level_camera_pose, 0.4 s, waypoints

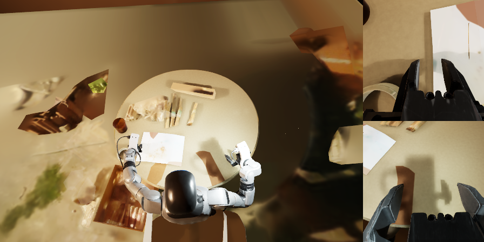R 259 984 393, -35 60 71, 91 3 42, 84. L -310 1153 523, 9 70 71, 99 1 -13, 33. Camera 1184, -2 85 52, 100 2 0
R565746348465560571591503542084 L423788381509570571599501487033

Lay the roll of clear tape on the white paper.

L415782374502575567600499498034
